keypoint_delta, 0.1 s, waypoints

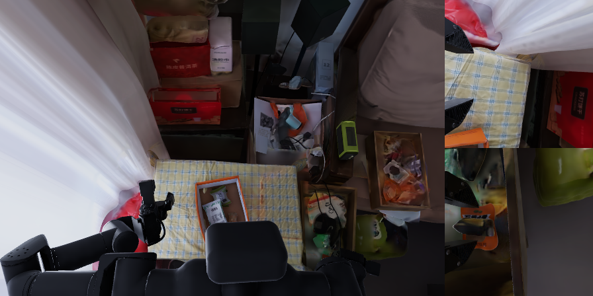R 491 1534 45, 6 100 -2, -29 0 -96, 47. L -214 1273 280, -2 82 56, 99 -6 12, 64. Camera 1410, 1 94 35, 100 -1 0

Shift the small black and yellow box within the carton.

R500508500501500504499500496 L500499501505501499496503498
